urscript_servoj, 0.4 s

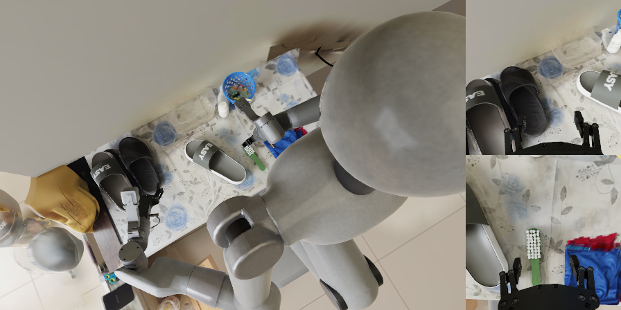R joints 34 19 -86 -97 111 14 -78, 260 13 123, 20 3 -98, 16 -99 0, 70. L joints 34 14 -48 -99 0 7 -67, 253 441 226, 76 -29 -59, -37 -93 -2, 70. Camera 42 222 1158, 19 -10 -98, -47 -88 0
servoj([0.5887, 0.3346, -1.5048, -1.6964, 1.9373, 0.2520, -1.3584]) # right
rq_move(0) # right
servoj([0.5952, 0.2413, -0.8297, -1.7279, -0.0015, 0.1292, -1.1680]) # left
rq_move(0) # left

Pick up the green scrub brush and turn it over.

servoj([0.5659, 0.2445, -1.5940, -1.5289, 1.8944, 0.1954, -1.2535]) # right
